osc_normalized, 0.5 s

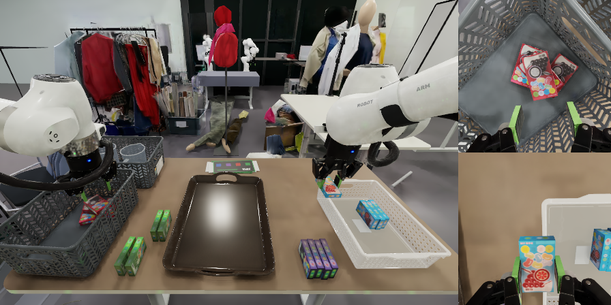R 479 -306 130, 8 1 -100, 3 -100 -1, 45. L 452 407 112, 11 14 -99, 76 -65 -1, 58. Camera -17 0 532, 86 0 -51, 1 -100 0

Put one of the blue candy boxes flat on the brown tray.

[0.117, 0.425, -0.079, 0.004, 0.006, -0.016, -0.04, 0.000, 0.000, 0.000, 0.000, 0.000, 0.000, -0.36]
